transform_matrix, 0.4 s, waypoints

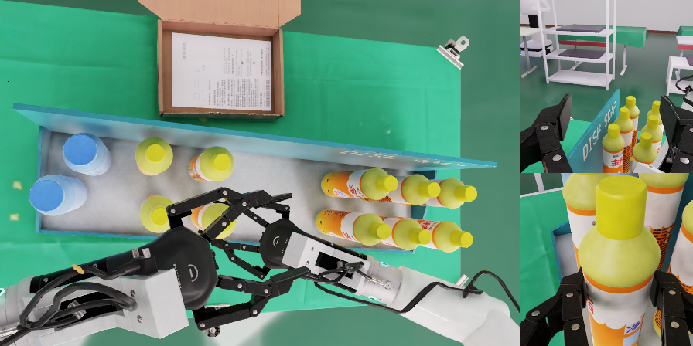R 412 68 174, 37 87 -34, 92 -39 0, 48. L 411 24 448, 22 -97 0, -97 -22 -1, 75. Camera 464 180 889, 2 -26 -96, -3 -96 26
right matrix: 0.133 0.920 0.368 0.412 0.312 -0.392 0.866 0.068 0.941 0.000 -0.339 0.174; gripper: 0.048
left matrix: -0.005 -0.975 0.222 0.411 -0.001 -0.222 -0.975 0.024 1.000 -0.005 0.000 0.448; gripper: 0.075

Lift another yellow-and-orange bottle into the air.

right matrix: 0.132 0.923 0.361 0.410 0.314 -0.384 0.868 0.068 0.940 -0.001 -0.341 0.199; gripper: 0.032
left matrix: -0.006 -0.975 0.223 0.411 -0.002 -0.223 -0.975 0.024 1.000 -0.006 -0.001 0.448; gripper: 0.076
